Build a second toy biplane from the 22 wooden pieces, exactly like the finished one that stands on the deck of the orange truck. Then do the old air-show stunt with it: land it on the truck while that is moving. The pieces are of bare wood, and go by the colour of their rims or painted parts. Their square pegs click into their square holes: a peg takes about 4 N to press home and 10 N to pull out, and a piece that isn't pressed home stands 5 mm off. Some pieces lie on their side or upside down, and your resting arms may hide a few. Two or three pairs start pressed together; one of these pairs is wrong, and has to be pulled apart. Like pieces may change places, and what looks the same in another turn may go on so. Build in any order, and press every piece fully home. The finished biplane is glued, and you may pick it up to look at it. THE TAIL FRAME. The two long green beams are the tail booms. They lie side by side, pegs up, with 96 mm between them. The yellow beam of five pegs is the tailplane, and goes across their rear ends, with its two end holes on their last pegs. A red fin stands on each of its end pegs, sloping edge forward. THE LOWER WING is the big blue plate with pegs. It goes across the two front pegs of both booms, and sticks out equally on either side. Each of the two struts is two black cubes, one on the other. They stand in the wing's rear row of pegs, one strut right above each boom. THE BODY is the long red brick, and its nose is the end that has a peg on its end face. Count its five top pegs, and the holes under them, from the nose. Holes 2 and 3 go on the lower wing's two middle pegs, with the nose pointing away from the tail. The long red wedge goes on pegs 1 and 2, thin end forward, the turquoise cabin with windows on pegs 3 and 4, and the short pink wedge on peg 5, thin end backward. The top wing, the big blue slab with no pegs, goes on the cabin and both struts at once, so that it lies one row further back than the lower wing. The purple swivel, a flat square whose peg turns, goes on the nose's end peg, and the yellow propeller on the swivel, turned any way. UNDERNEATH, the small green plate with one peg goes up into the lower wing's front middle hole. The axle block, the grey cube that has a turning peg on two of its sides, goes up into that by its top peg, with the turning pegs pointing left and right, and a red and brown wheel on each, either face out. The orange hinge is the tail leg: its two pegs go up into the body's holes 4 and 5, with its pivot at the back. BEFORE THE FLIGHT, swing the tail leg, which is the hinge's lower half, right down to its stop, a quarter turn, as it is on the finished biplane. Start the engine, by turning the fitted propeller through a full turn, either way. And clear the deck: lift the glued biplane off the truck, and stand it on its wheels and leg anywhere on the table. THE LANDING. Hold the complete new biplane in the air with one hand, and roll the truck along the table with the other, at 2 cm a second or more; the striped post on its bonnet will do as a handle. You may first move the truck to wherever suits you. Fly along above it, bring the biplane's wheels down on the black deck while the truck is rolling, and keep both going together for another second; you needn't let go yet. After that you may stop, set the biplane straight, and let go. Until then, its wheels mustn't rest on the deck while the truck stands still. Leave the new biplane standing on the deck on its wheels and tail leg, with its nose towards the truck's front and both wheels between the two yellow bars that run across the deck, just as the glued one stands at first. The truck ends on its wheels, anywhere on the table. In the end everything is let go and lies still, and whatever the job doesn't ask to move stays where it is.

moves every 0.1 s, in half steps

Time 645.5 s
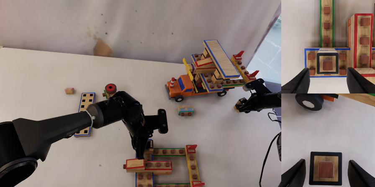C553 R611672369481587546592499540052 L503652316524597500500499400049

R498500500500502502460 L498494512502496498500
R500500500500500500460 L494486527503494495500
R500500500500500500461 L490476544505488493500
R500500498500500500470 L487468554507486493500
